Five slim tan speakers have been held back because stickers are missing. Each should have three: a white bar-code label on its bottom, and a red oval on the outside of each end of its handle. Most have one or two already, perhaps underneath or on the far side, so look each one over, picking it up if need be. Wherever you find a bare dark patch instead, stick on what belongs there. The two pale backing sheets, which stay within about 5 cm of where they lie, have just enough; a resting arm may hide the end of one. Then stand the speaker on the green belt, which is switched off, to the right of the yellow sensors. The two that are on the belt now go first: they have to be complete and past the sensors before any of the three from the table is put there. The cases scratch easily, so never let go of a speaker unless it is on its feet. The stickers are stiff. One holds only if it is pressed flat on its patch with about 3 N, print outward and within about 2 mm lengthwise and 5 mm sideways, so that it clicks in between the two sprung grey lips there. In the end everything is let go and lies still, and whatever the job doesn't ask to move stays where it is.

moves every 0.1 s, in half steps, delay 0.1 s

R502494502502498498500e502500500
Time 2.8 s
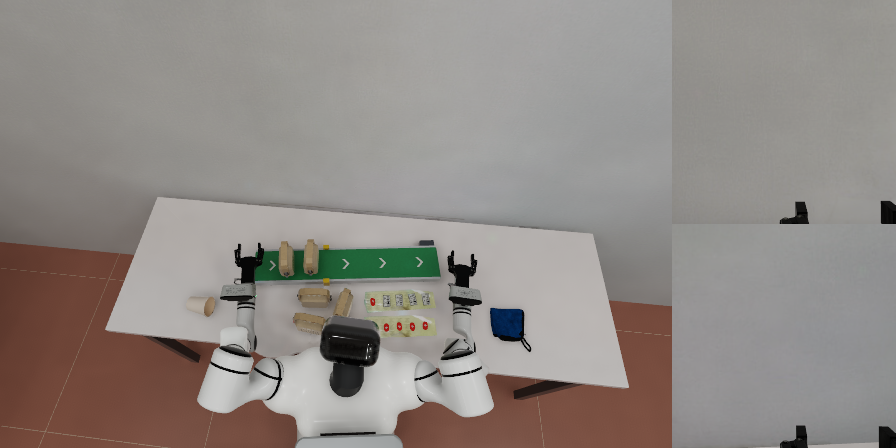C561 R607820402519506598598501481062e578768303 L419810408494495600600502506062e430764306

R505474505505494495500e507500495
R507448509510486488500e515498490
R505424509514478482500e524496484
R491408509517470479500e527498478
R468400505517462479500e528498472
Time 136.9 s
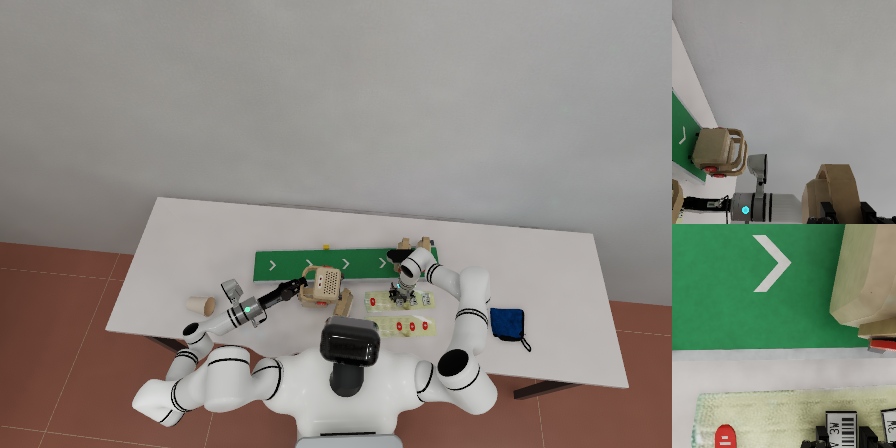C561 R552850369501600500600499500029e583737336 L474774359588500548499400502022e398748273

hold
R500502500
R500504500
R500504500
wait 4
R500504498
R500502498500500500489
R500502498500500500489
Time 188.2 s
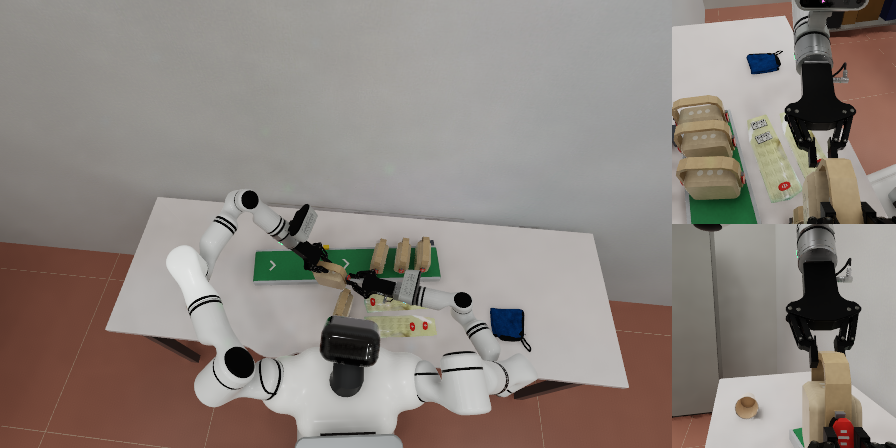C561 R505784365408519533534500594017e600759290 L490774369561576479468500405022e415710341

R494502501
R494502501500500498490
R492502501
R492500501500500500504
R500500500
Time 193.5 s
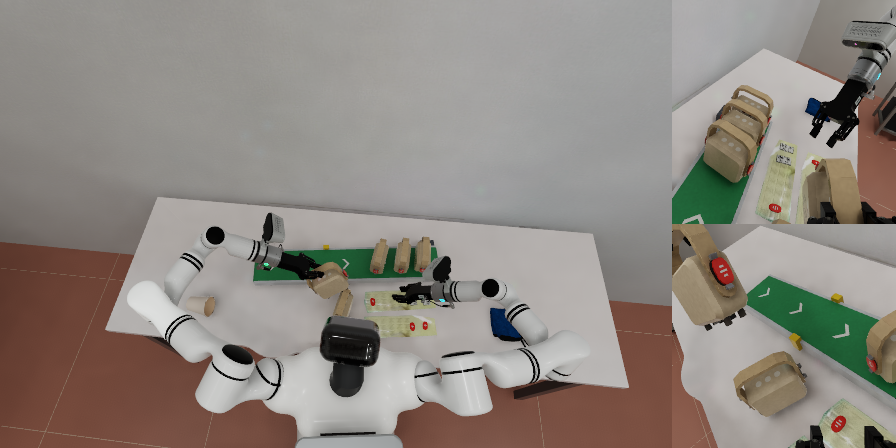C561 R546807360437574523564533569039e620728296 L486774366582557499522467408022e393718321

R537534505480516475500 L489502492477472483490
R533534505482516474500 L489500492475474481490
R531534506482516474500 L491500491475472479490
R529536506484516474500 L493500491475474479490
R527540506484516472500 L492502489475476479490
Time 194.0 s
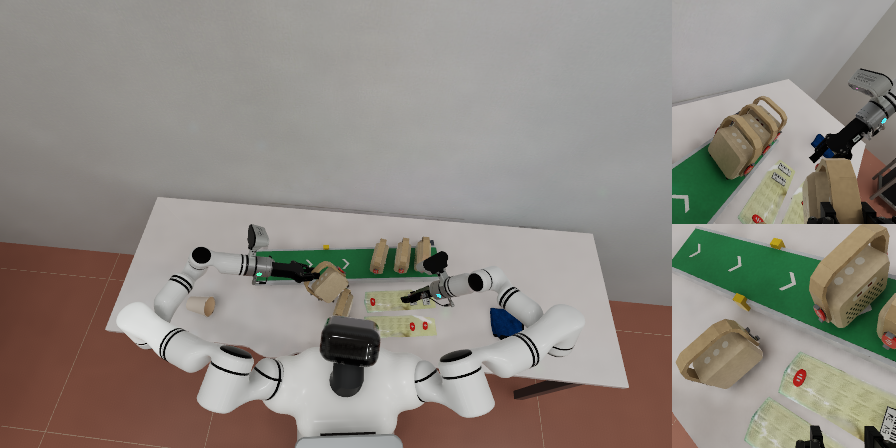C561 R555816361459590516582529550039e618720308 L482774365589545509536445424022e388724310

R523544505484518474500 L493500491474476477490
R519544505486518474500 L494498489472476476490
R518546501486516474500 L495498491472478478490
R512540500489514477500 L495498493477482479490
R506528501492510485500 L497498494484486484490
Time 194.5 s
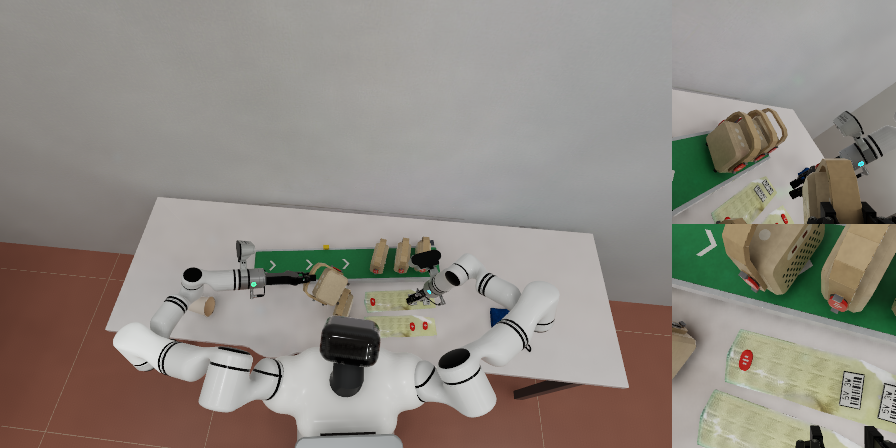C561 R562828361485599507595512528039e610721321 L480774363593531520537423448022e387730300

R506524499494508487500 L497498494486490486490
R508522499494508489500 L499496494488492486490
R506520497495506491500 L499496496488492488490
R506516499497506490500 L501496496490494489490
R506516497497504490500 L501496496493494491490
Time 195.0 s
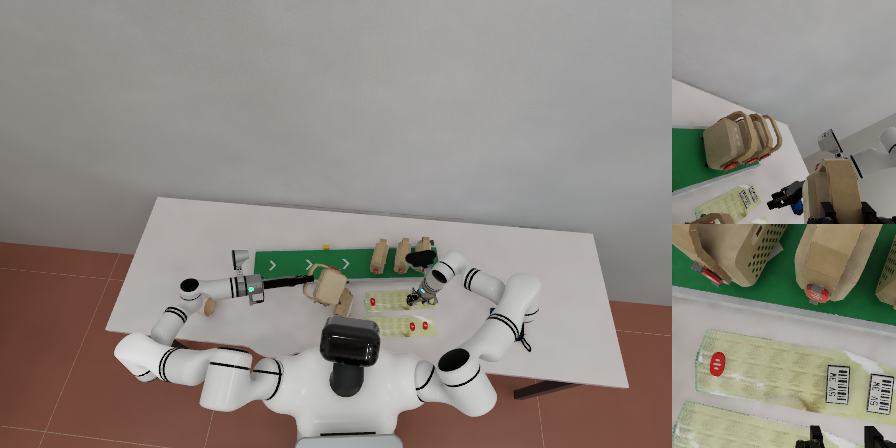C561 R564833361494600504598505520039e605724326 L479775362594525524533415458022e387733295

R502510498497502494500 L502496498495496495490
R504510499497504494500 L502496498493496493490
R506512499497506492500 L502496498493496491490
R504512497497504494500 L501498496493496493490
R500508498 L501496496495498495490
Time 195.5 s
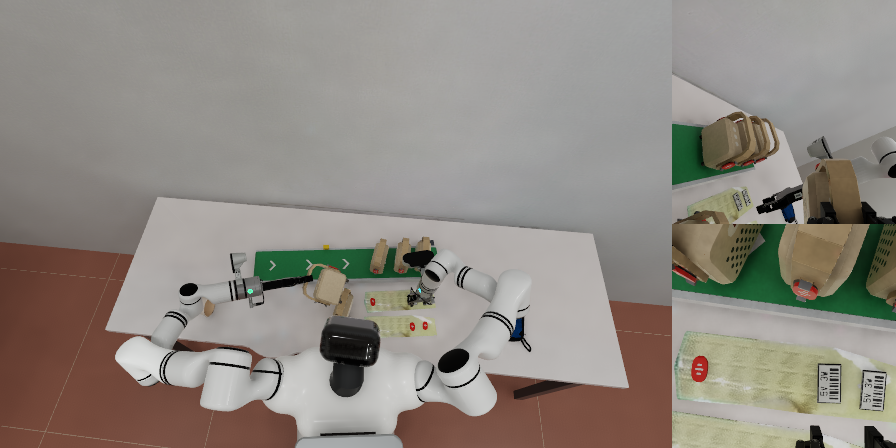C561 R566835362500600502599499516039e602726329 L478775362594522526531412464022e388735294

R502504498 L504496497
R502502498 L504496497
L504496497
L504496497
L504498497
hold
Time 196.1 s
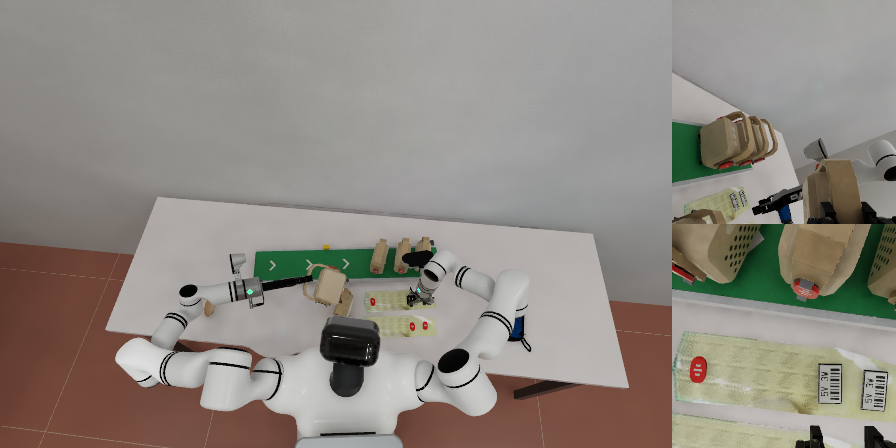C561 R566836361501600501599499516039e601726329 L478774362594521527530411465022e388735293

hold
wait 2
R501504504
R499508508
R497508508
R493508509
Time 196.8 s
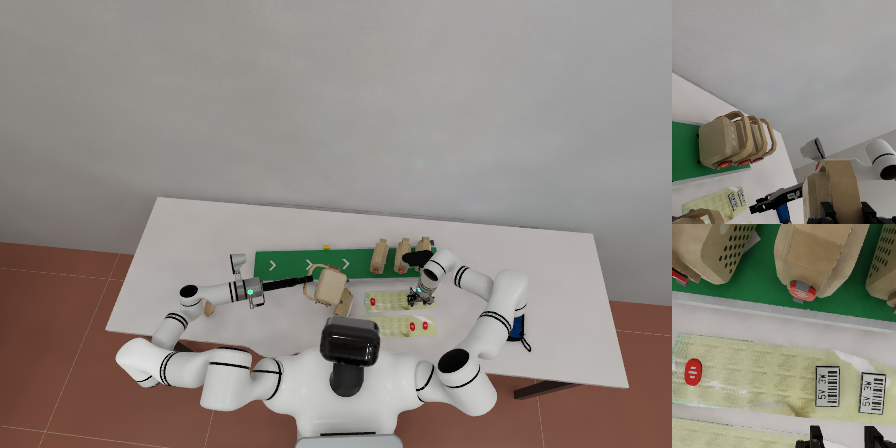C561 R566837362501600501599498516039e600727330 L478774361594521526529411466022e388735293

R494508511
R495508509
R495508509
R494510511
R493508509500502500500
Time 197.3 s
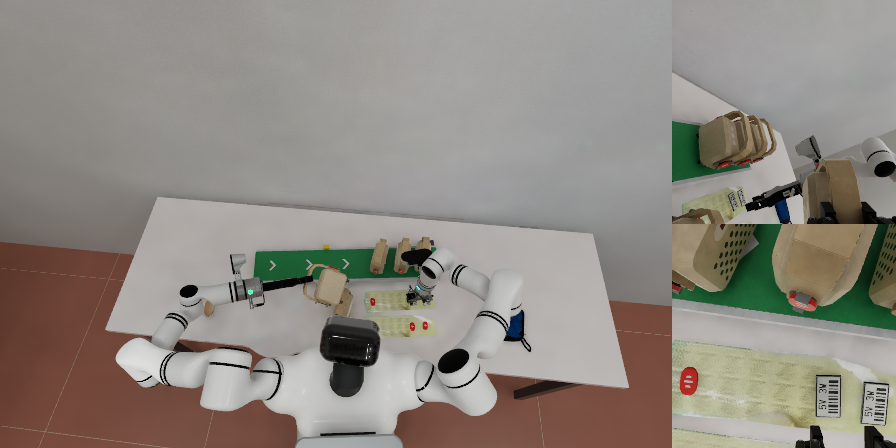C561 R566840365502600501599498516039e598729331 L478774361594521526529411466022e388735293

R493508509
R495508509
R495508509
R493510509
R493510509
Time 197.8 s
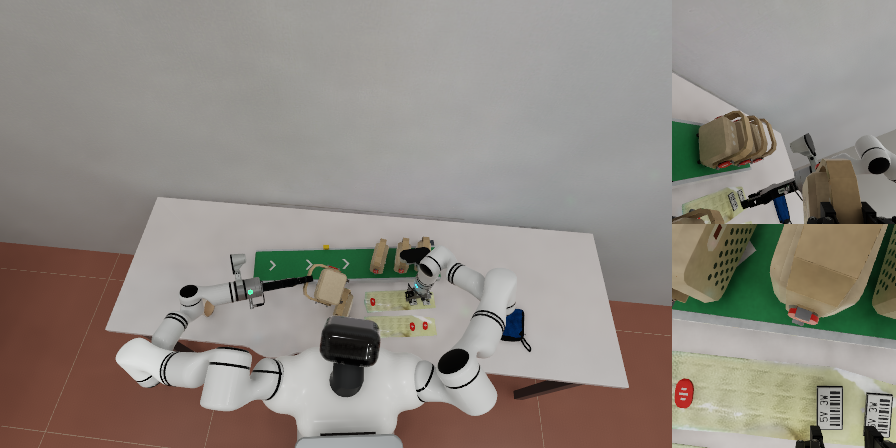C561 R566842367502600501599498515039e595731332 L478774361594521526529411466022e388735293

R493508507
R495510507
R495512509
R493510507
R493510505
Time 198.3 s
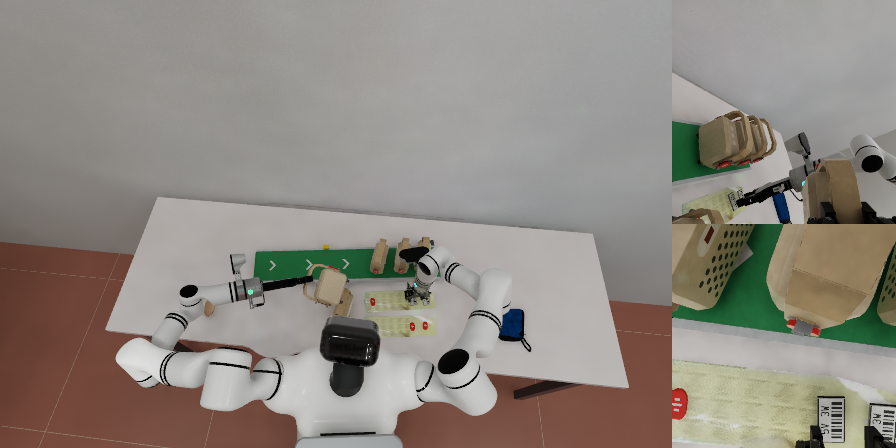C561 R566844369502600501599498515039e593733333 L478774361594521526529411466022e388735293

R493512505
R495512505
R494512503
R496510501
R496510499
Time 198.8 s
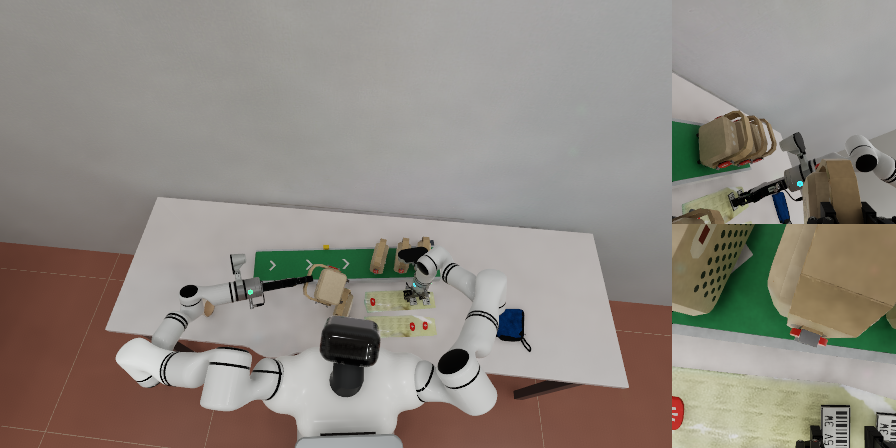C561 R565847370502600501599498515039e591735333 L478774361594521526529411466022e388735293

R498510498
R500510500
R500508500
R498508498
R498508500
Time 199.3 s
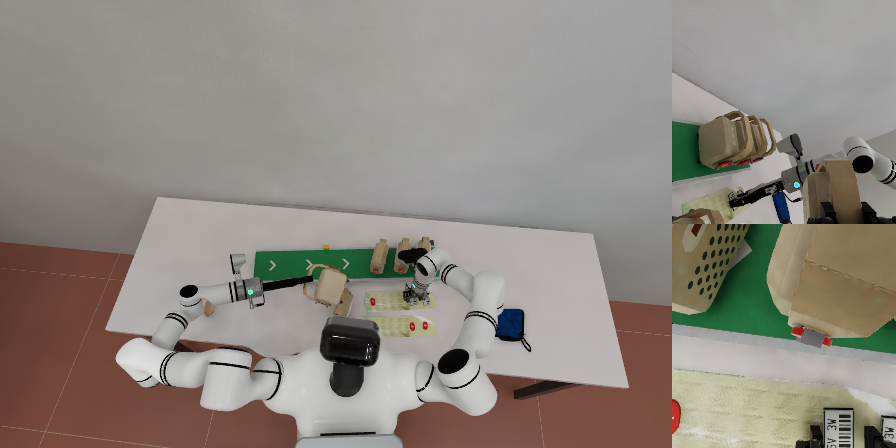C561 R565849370502600501599498515039e591736333 L478774361594521526529411466022e388735293

R500508500
R500506500
R498506498
R498508500
R500500500
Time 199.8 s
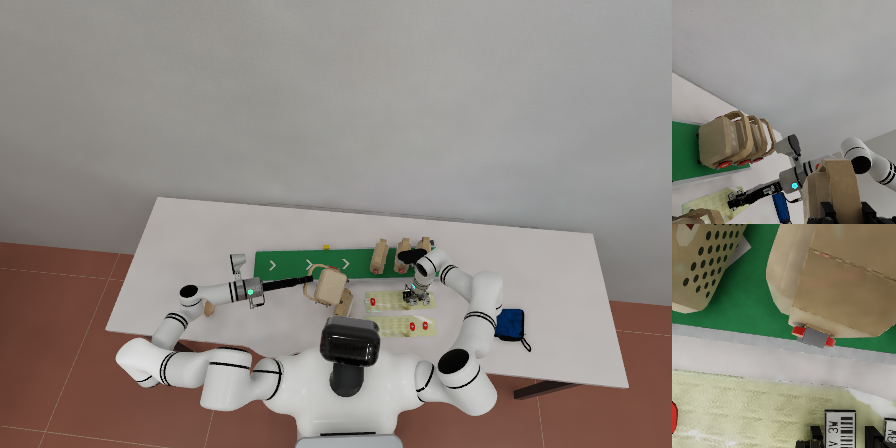C561 R565850370502600501599498515039e590737333 L478774361594521526529411466022e388735293

hold
hold
hold
R500500500500500500490
R500500500500500500490
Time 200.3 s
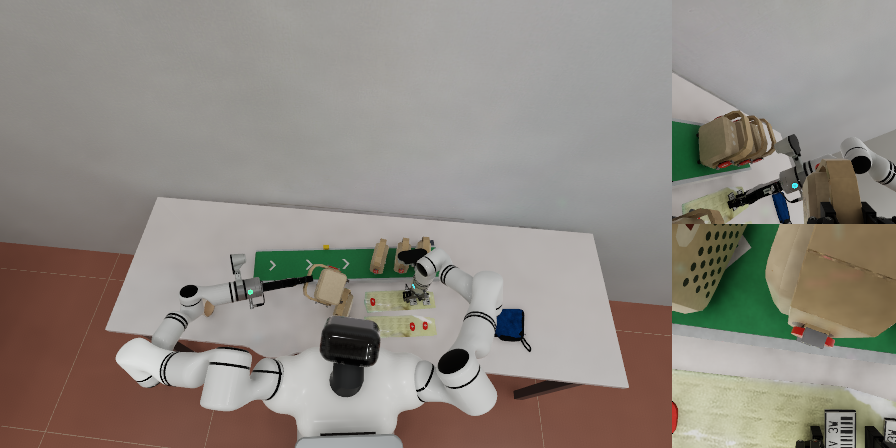C561 R565850370502600501599498515037e590737333 L478774361594521526529411466022e388735293

R500500500500500500493
hold
hold
hold
hold
R500502500
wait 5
R500502500
R500504500
R500502500500500500489
R500502500500500500489
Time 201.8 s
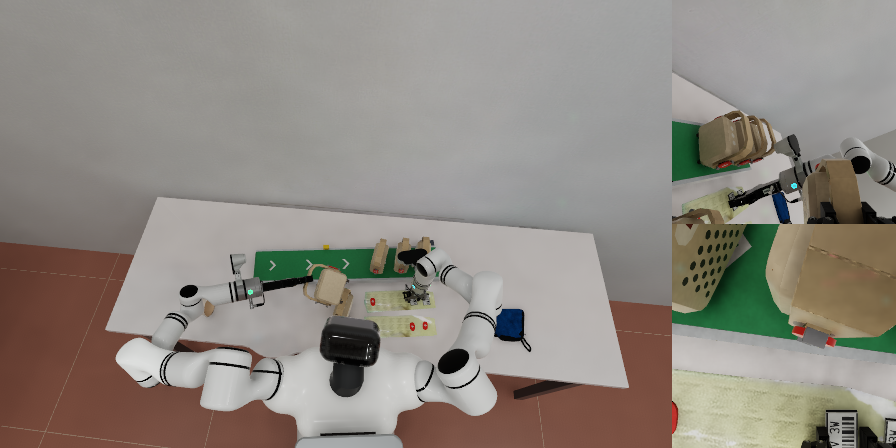C561 R564850370501600501599499515026e590737333 L478774361594521526529411466022e388735293

R504502499500500498493
R504502499500500498493
R504502499500500498493
R504484499
R504468499 L500500500498498498490
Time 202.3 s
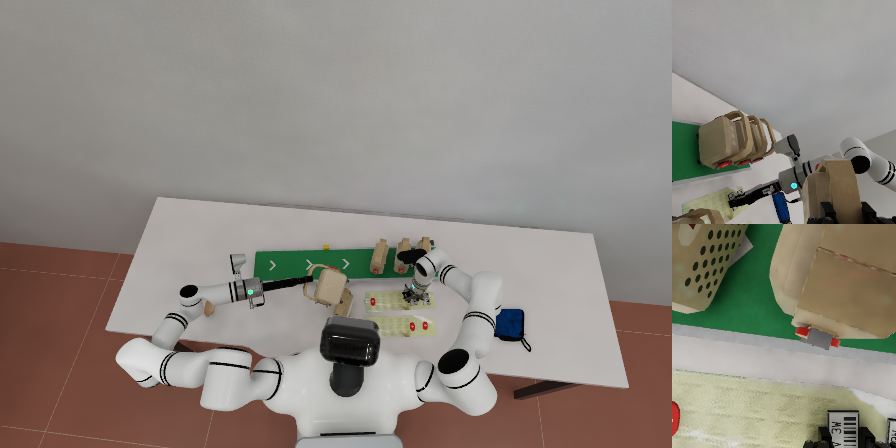C561 R564850369502600501599498515025e591737332 L478774361594521526529411466022e388735293

R494446499502500512490 L498500498495498497490
R485432496503504524490 L498500498495496495490
R497448496503506518490 L496500501495496497490
R495450493503506520504 L496502501493496495490
R478438489503504532500 L496500499491494491490
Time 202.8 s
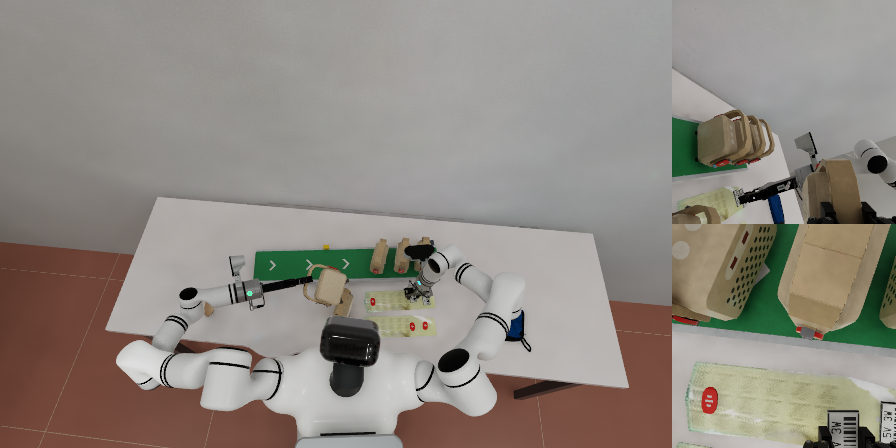C561 R561838368489599502599511513025e600730328 L478774361594519528527409469022e388736292

R491452491501504524490 L496502499493496493490
R497454490501508522490 L496502499493496491490
R478440487502506530490 L494500499488494490490
R487454492501506522504 L495500497491494491490
R488458486499506522500 L496500499491494491490e510518482
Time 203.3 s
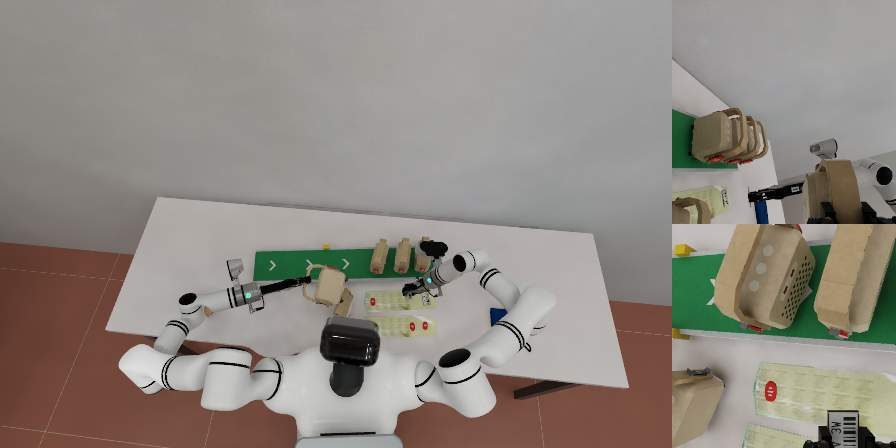C561 R556824367465593506593534511025e610727319 L477774360594514530521405478022e389738290

R473444482501504532490 L496502499488494490490e514524482
R484458486499504522490 L497504496493496493490
R483462480497506523490 L495502497493496491490
R465446481499504533504 L494500499490494487490
R477464483497504523500 L496500501491494491490
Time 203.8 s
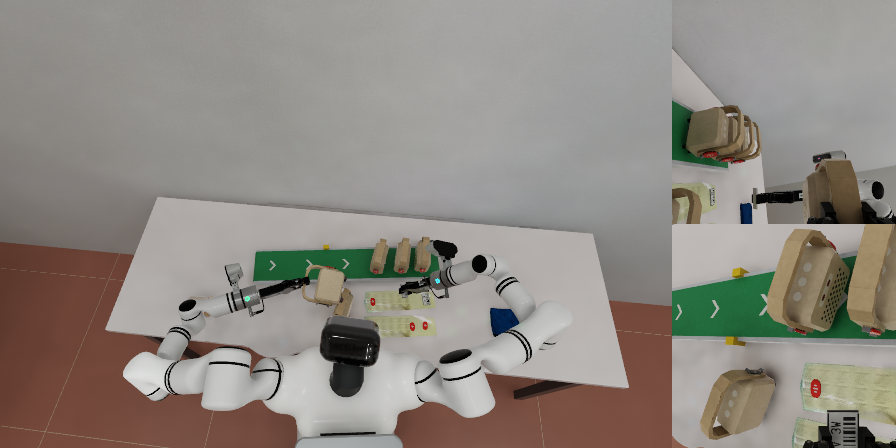C561 R550812364444583508583555508025e615727310 L476774360594509533514402486022e391742286

R477466481497504523490 L495500497491496491490
R463450479501504532490 L493500497490496487490
R469464480498504525490 L496504499493496491490
R466470477496502525504 L498500498493496493490
R454454476499502533500 L496498499491496491490e514518486
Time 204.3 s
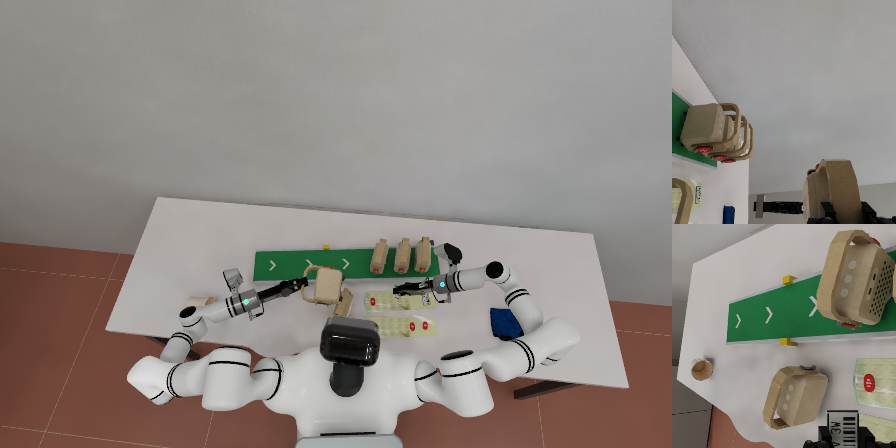C561 R543802360428568510569572506025e617731302 L475774359593504536506400494022e393744285

R465468479498504525490 L498500498493498493490e514518488
R462470477498502525490 L500504498495498495490
R452458475501502532490 L498502498495498495490
R460468477498502527504
R460468477496502527500
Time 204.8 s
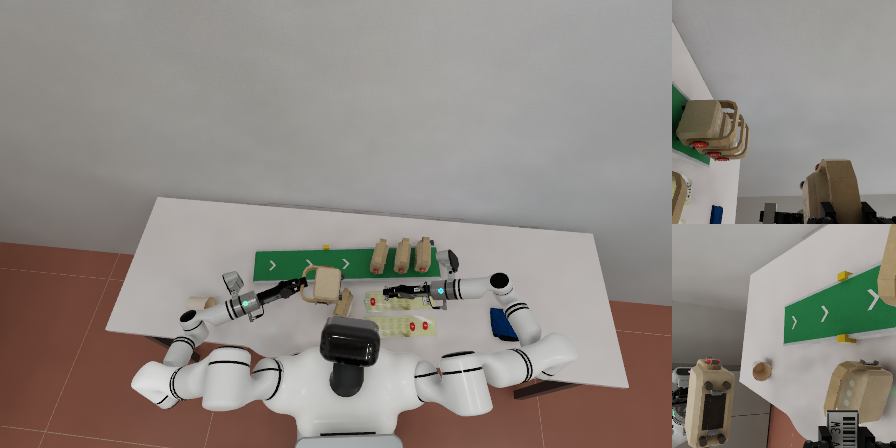C561 R533793355414549511550587504025e616738296 L475774359593501538501400499022e395747283

R452454477499502533490
R463466479498500525490
R460466477498500527490
R457460480500500530504 Le507508495
R463466479498500527500 Le507508495
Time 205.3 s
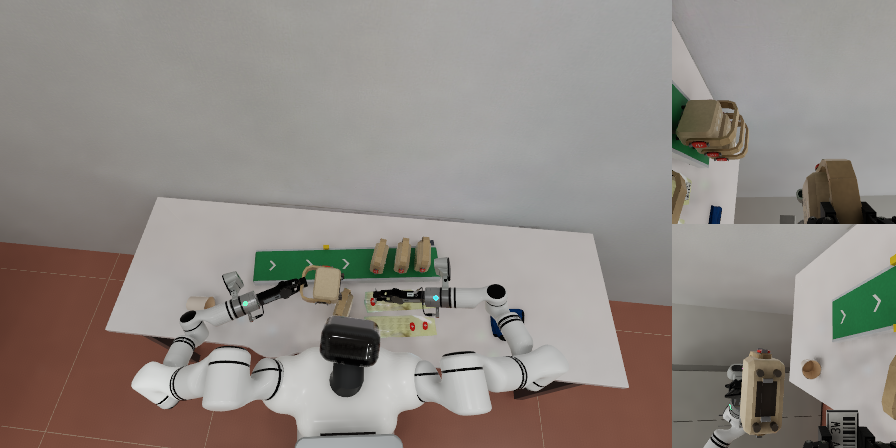C561 R523784350405528512528596503025e613745291 L474774359592500538501400499022e395747283

R470470486497502521490
R472474486499500518490
R474476486500500516490
R480480489500500514504
R482484490500500512500
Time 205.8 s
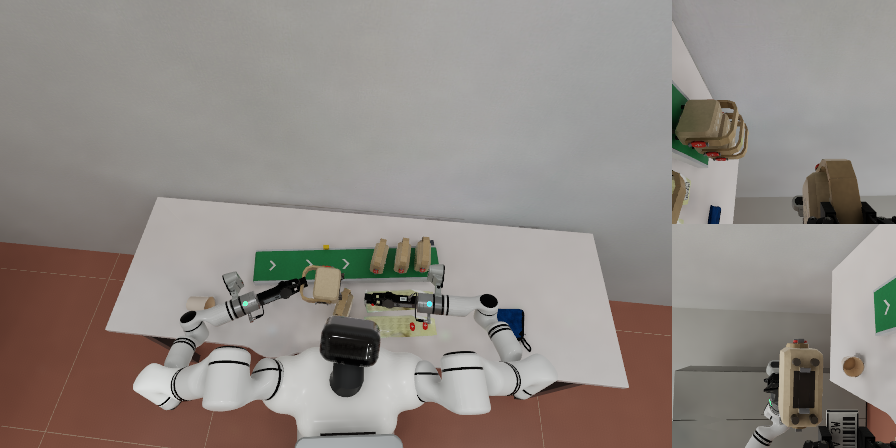C561 R516778347402512513512599502025e608751287 L474774359592500538500400499022e396748282

R487488492499498508490
R489490492499498508490
R489488494499500508490
R487488492499500508504
R489488492499498508500
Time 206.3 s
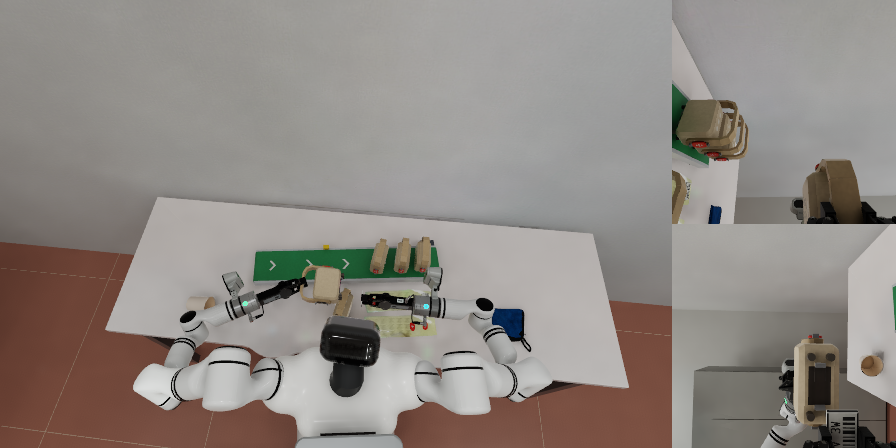C561 R514776345401505513505600501025e606754286 L474774359592500538501400499022e396748282

R491490493499498506490
R495494497
R498496498
R498496498500500500504
R498498498
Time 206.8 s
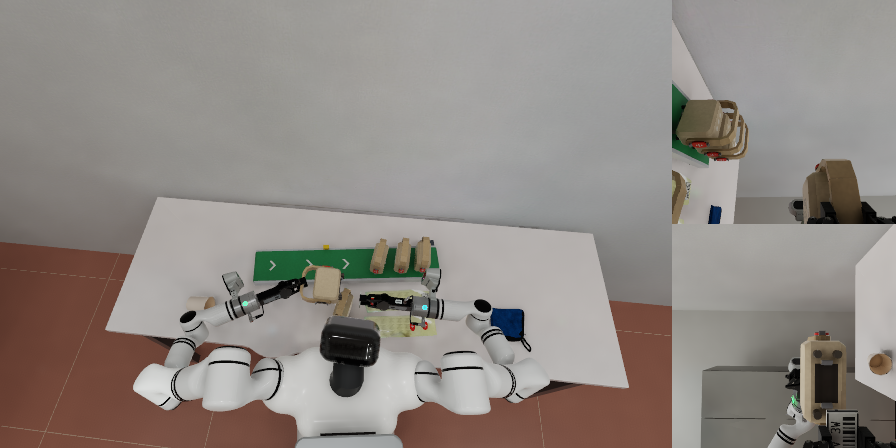C561 R513775345401502513502600501025e605755286 L474774359592500538501400499022e396748282

R500500498500500500490
hold
hold
R500500498500500500504
hold
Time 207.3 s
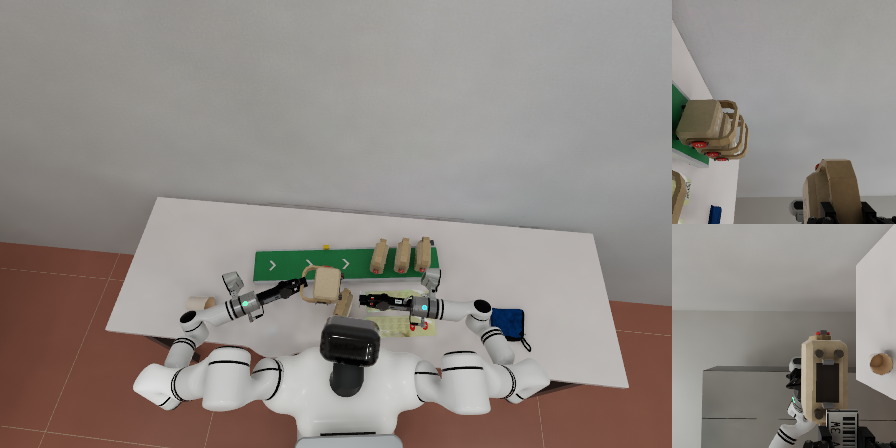C561 R512775345401502513502600501025e605755286 L474774359592500538501400499022e396748282

R500498500500498500490
hold
hold
R500500500500500500504
hold
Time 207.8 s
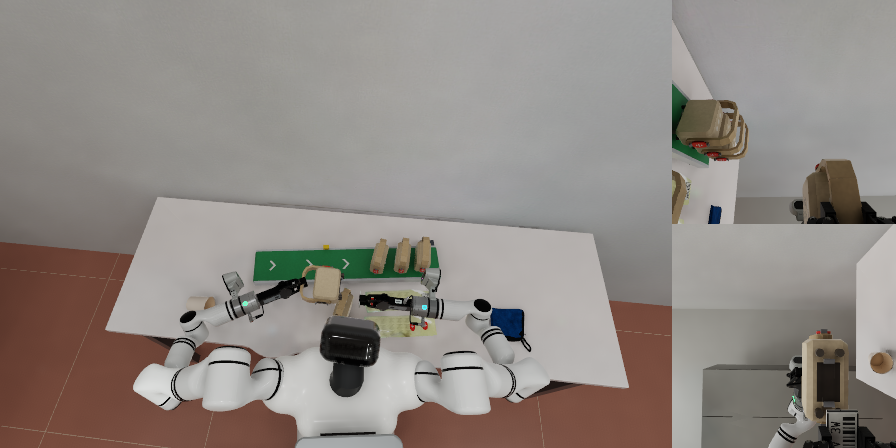C561 R512774345401502512502600501025e605755286 L474774359592500538501400499022e396748282

R497500505500500500490
R494500511
R494502511
R492502511500500500504
R492502513
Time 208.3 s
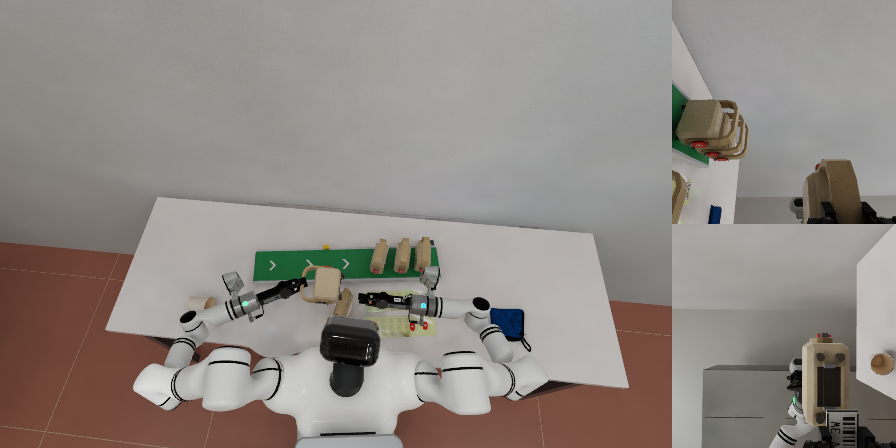C561 R512774346401502512502600501025e605755288 L474774359592500538501400499022e396748282

R492500511500498500490
R492502511
R490500512
R489500508500498502504
R489502510
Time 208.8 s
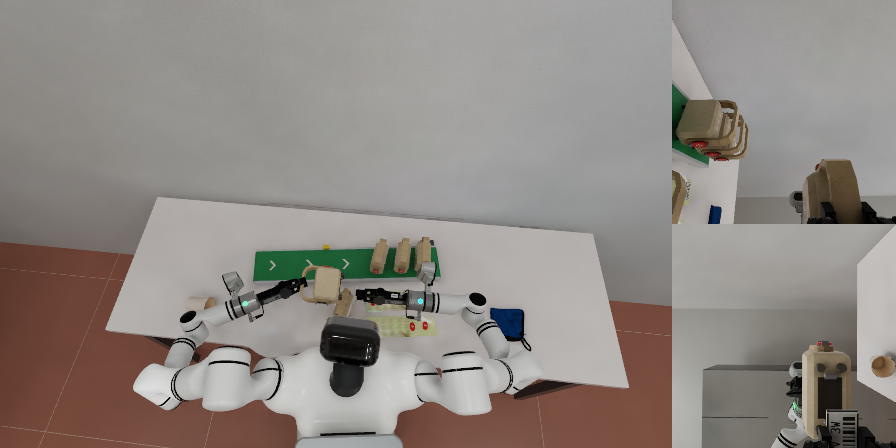C561 R510775349401502511502600501025e604756291 L474774359592500538501400499022e396748282

R489500510500498500490
R491498507
R491502509502498500504
R489504510
R489500508500498502490
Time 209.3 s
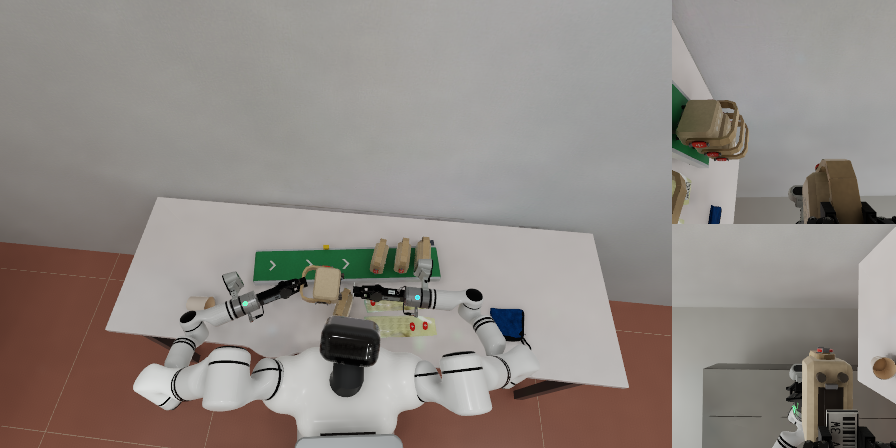C561 R508775351401502510502600501025e602756294 L474774359592500538501400499022e396748282

R487500508
R487500508
R489498506500500500504
R487500506
R484500504502500500490
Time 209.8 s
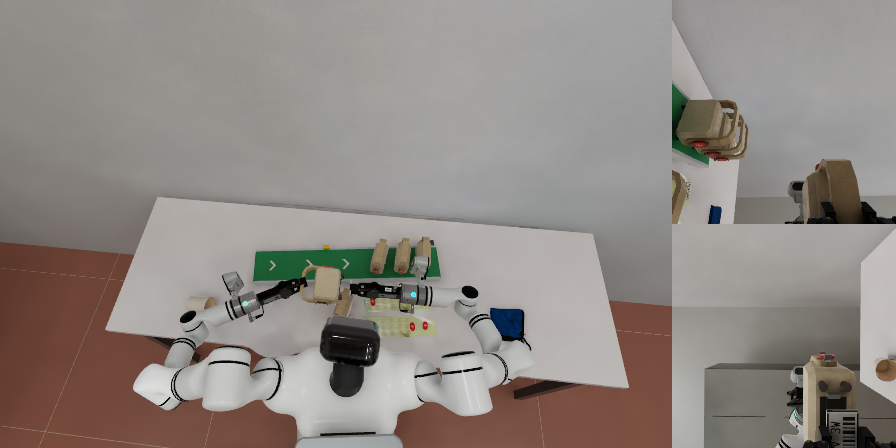C561 R505775353400501510501600501025e601757297 L474774359592500538501400499022e396748282

R486500504
R486500502
R486500502500500500504
R488500500
R490498499500500500490
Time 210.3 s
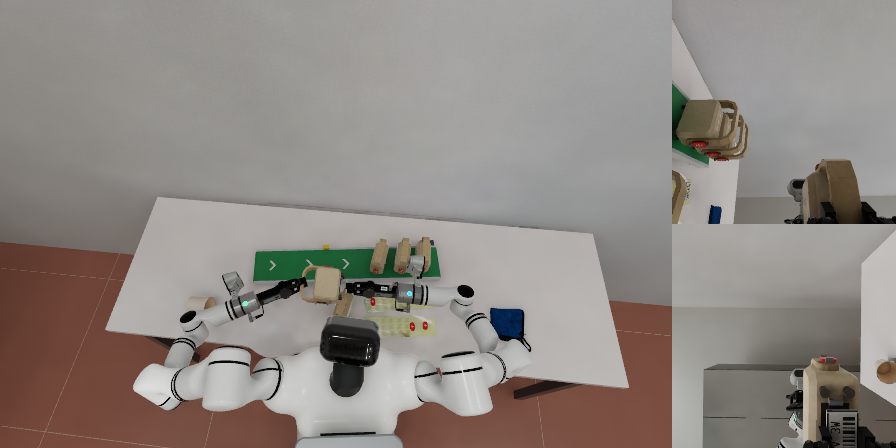C561 R503775354401501510501600501025e599758297 L474774359592500538501400499022e396748282

R490500499
R492500499500498500504
R492500499
R492500501500500500490
R492500501
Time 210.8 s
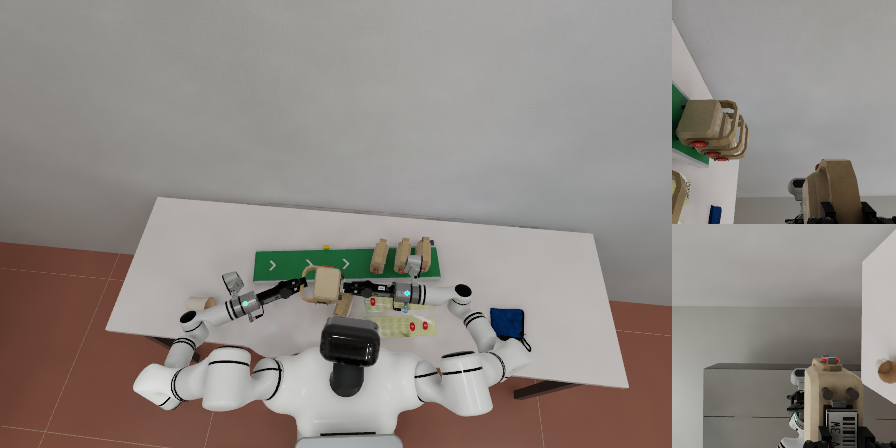C561 R501775354400501510501600501025e599758298 L474774359592500538501400499022e396748282

R494500499500500500504
R494500499
R492500499500500500490
R492500499
R492500499500500500504
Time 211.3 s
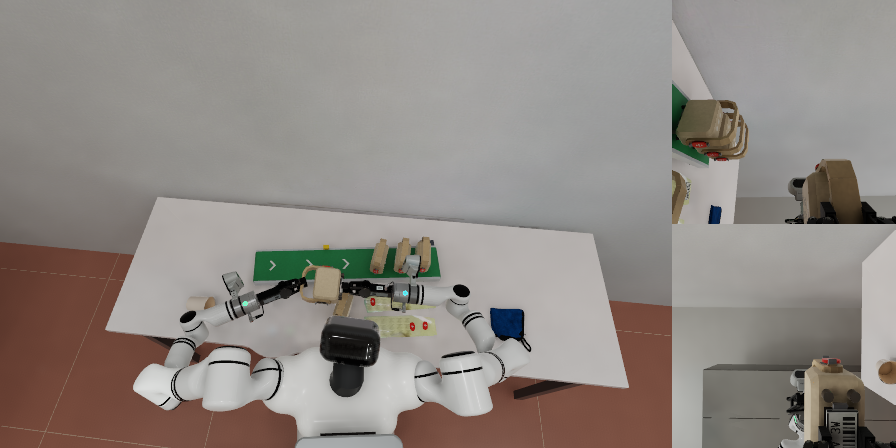C561 R499775354401501510501600501025e598758298 L474774359592500538501400499022e396748282

R494500501
R494500499500498500490
R492500499
R492500499500500500504
R492500499
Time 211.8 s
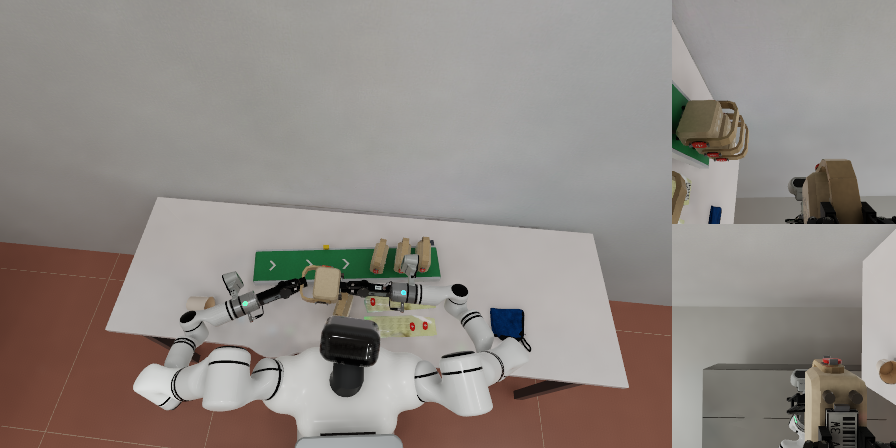C561 R499775354400501510501600501025e598759298 L474774359592500538501400499022e396748282

R492500499500500500490
R500500500
R500500500500500500504 L502498498
L502498498
R498500500500500500490
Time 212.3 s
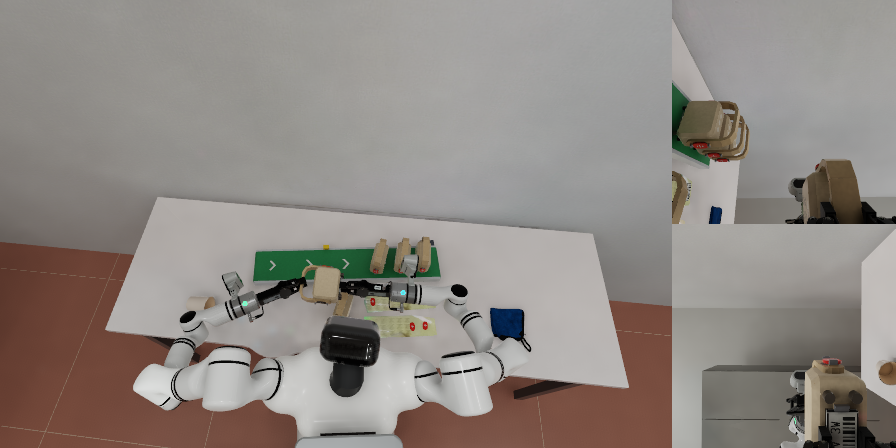C561 R498775355401501510501600500025e598759298 L474774359592500539501400500022e396748282

hold
R498500500500500500504
hold
R498500500500500500490
hold
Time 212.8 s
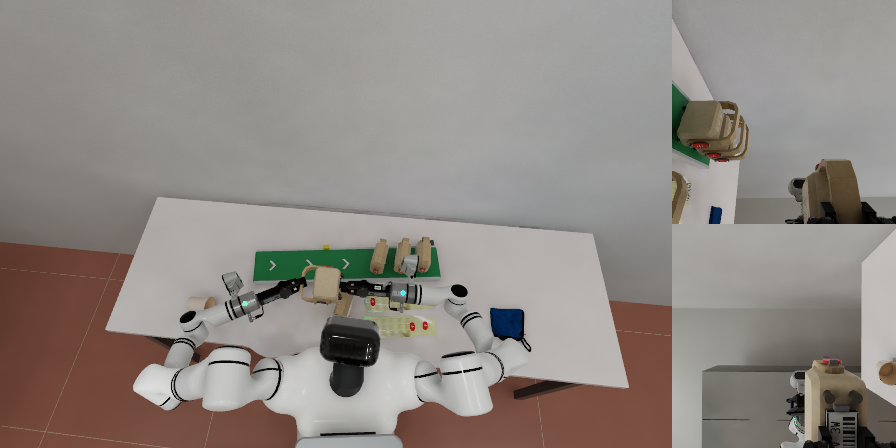C561 R498775355401501510501600500025e598759298 L474774359592500539501400500022e396748282

R498500500500500500504
hold
R498500500500500500490
R498500500500500500514
R498500500500500500511
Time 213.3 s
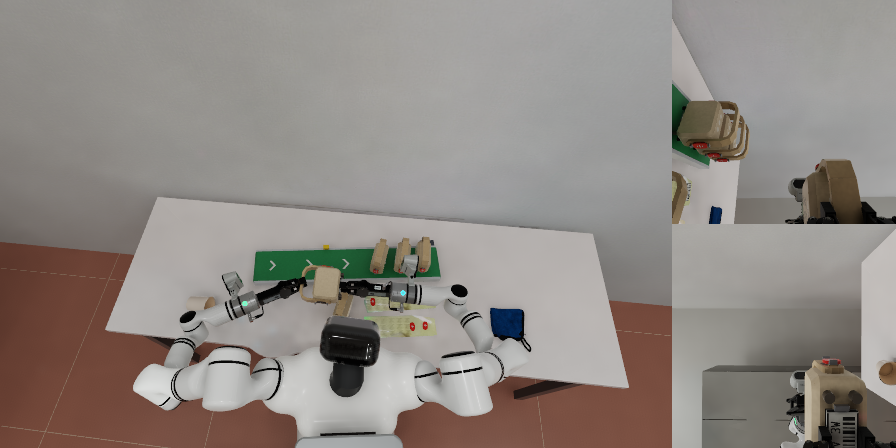C561 R498775355401501511501600500027e598759298 L474774359592500538501400499022e396748282

R498500500500500500507
L502504498
L502504498
L502504498
R508498497 L502504498
R516498496 L502504498
R534498487
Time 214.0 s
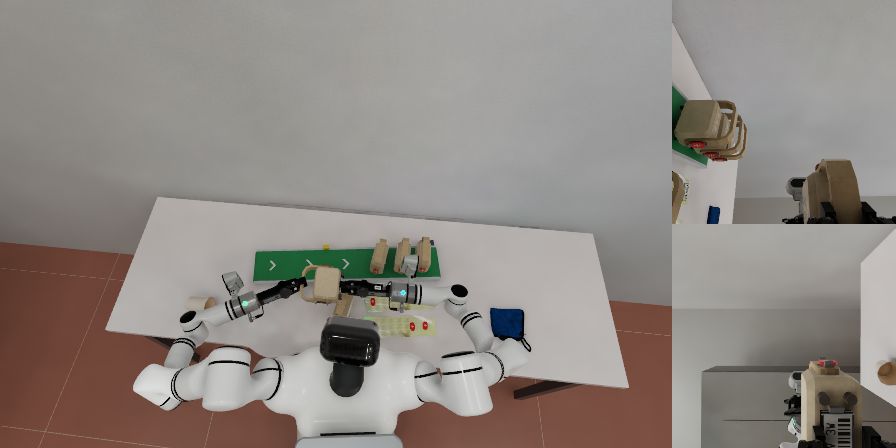C561 R499775354401501510501600500035e598759298 L475774359593500538500400499022e396748282

R548500481 L497502505
R540502482 L497500505
R529500480 L497500505
R523498478
R521498481
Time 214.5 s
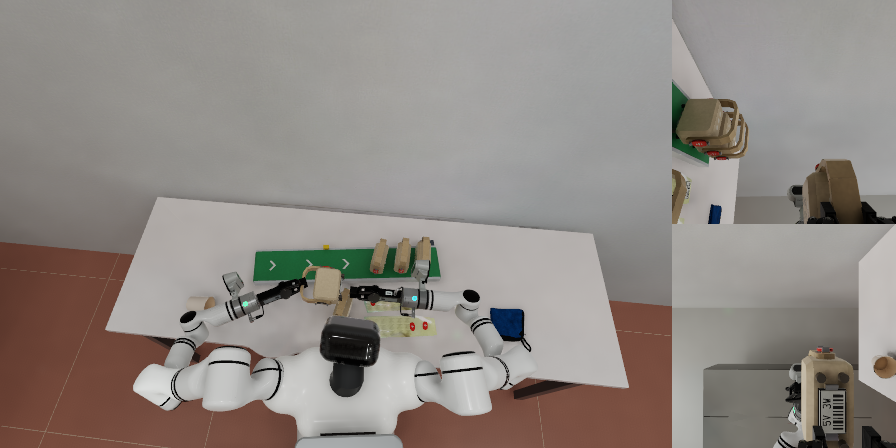C561 R507775350401501510501600500035e602757293 L475774359593500538501400499022e396748282

R518498483
R514498486
R513498490
R511496490
R513498490
